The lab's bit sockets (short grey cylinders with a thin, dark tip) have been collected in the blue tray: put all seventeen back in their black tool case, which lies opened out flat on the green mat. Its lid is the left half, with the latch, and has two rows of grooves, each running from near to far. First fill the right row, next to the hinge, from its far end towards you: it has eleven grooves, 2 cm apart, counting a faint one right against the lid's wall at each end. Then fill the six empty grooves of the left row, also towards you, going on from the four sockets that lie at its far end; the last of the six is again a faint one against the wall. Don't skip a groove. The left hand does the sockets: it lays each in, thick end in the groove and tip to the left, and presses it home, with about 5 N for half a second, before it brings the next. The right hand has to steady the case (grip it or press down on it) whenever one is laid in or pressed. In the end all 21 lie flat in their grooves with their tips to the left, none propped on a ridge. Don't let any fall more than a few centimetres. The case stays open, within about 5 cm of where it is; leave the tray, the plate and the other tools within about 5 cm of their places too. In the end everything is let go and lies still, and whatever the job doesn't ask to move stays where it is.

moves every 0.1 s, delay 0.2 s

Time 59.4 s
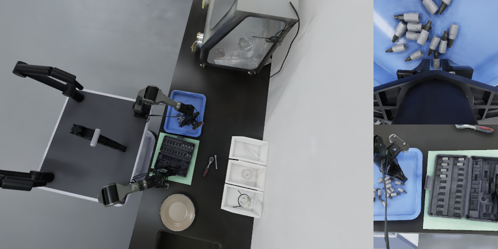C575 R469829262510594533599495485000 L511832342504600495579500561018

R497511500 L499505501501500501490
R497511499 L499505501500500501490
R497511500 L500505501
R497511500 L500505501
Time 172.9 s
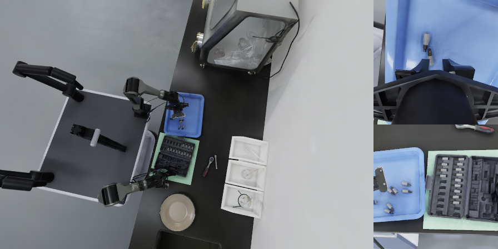C575 R470829262510594534599495484000 L489826365509600501599491512021

R496511499
R497511499
R497511499
R496511499 L497508500500500504500
R496511499 L495515500500500507500
R497511499 L493518500500499508500
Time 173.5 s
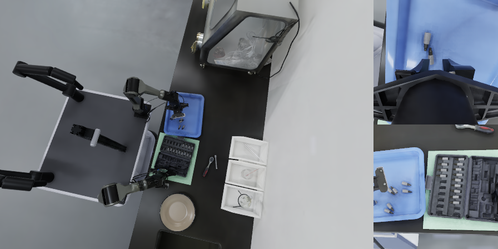C575 R470829262510594534599495484000 L489827365508600500599492513021

R497511499 L494516500500499507500
R496511499 L495511500500500505500
R496511499 L496508500500500504500
R497511499 L498505500
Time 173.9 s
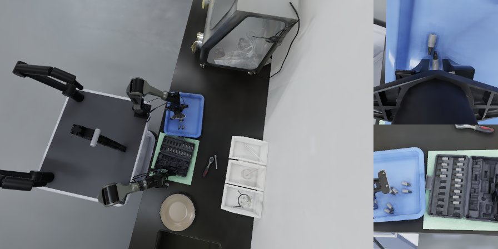C575 R470829262510594534599495484000 L487832365500600500599500513021

R497511499 L498505500
R496511499 L498505500500500502487
R496511499 L498505500500500502487
R497511499 L499505500500500501494
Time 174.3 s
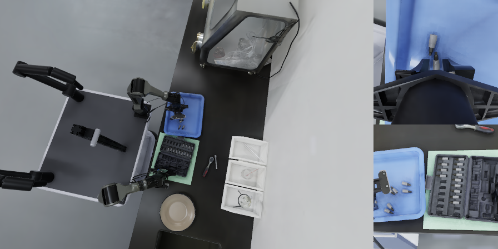C575 R470829262510594534599495484000 L487832365499600500599501513018

R496511499 L499504500
R496511499 L499504500
R496511499 L499505500
R497511499 L499505500
R497511499 L499504500
R496511499 L499504500
R496511499 L499505500
R497511499 L499495500
R497511499 L499484500
R496511499 L498473494500501496500
R496511499 L497462488500502490500
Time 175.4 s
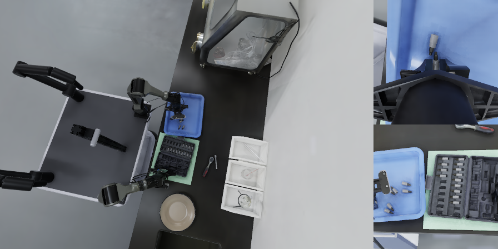C575 R470829262510594534599495484000 L487832365498600500599502513011

R496511499 L491462468498507489500
R496511499 L484468451498511491500
R497511499 L477481435498515496500
R497511499 L475491425498516500500
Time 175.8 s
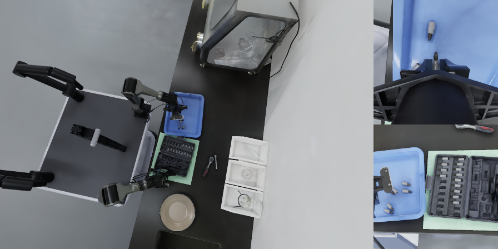C575 R470829262510594534599495484000 L486822358509600499599491506011

R496511499 L475496422498515502500
R496511499 L477496420498514502500
R497511499 L478495419498512502500
R496511499 L478493418498510501500
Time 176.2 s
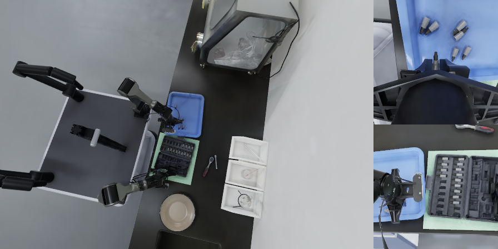C575 R470829262510594534599495484000 L478819329509599494598490483011

R497511499 L480501424499506502500
R496511499 L482509431501504503500
R496511499 L487511452502501503500
R497511499 L492508469
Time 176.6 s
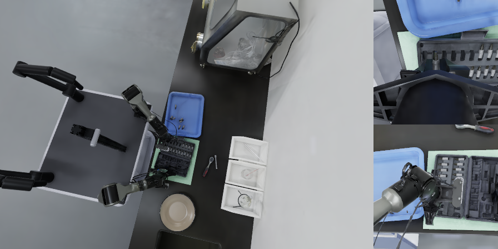C575 R470829262510594534599495484000 L471821303506600493596493472011

R496511499 L497501485
R496511499 L500496494
R497511499 L502493497
R497511499 L502492498
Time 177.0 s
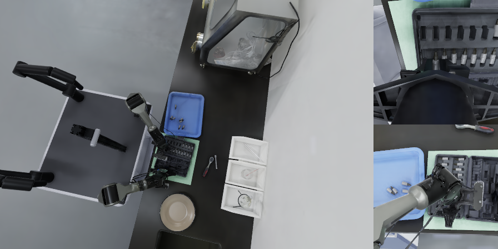C575 R470829262510594534599495484000 L468825296503600496596496471011

R497511499 L502492498
R497511499 L502492498
R496511499 L501493499
R496511499 L501494500
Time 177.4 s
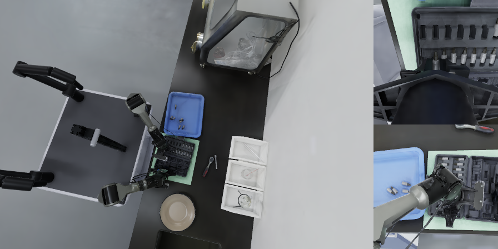C575 R470829262510594534599495484000 L468825295504600495596495472011

R497511499 L501495500
R497511499 L501496500
R497511499 L501497500
R496511499
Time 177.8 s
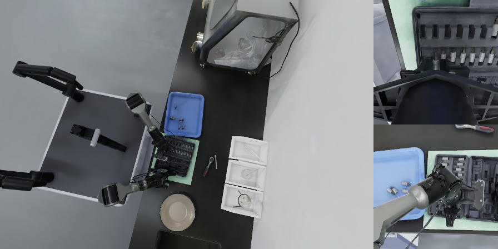C575 R470829262510594534599495484000 L469824295504600495596495472011

R496511499
R496511499
R496511499
R497511499 L500507501502501502500
R497511499 L499513503504501503500
R496511499 L499517504505501504500
R496511499 L499520505506500504500
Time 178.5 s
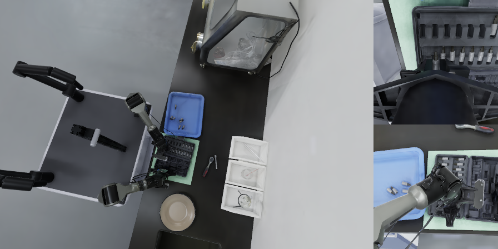C575 R470829262510594534599495484000 L469823295504600495596495472011

R496511499 L499516504505500503500
R496511499 L499513503504500503500
R496511499 L499508503502500502507
R497511499 L499505503502500501507
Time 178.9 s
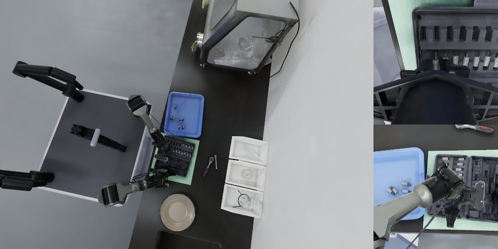C575 R470829262510594534599495484000 L468827296501600499596498472011

R497511499 L500500502501501500500
R496511499 L501495502500502498500
R496511499 L503494501498505494500
R497511499 L505494500497508490500
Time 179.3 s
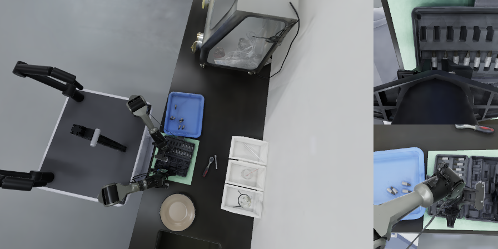C575 R470829262510594534599495484000 L468828296501600499596499472017

R496511499 L509496499495514483500
R496511499 L513497497492518477500
R497511499 L514499496492518478500
R497511499 L513500496493516482500
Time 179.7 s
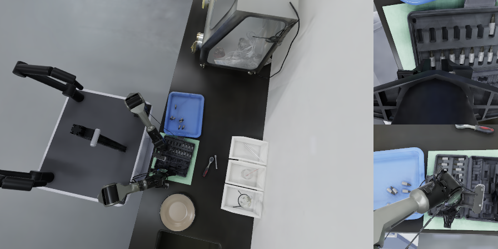C575 R470829262510594534599495484000 L470825296512599495592487463017

R497511499 L509501495495511489500
R496511499 L506501495497506494500
R496511499 L503501495498503497500
R497511499 L502501495498503498500
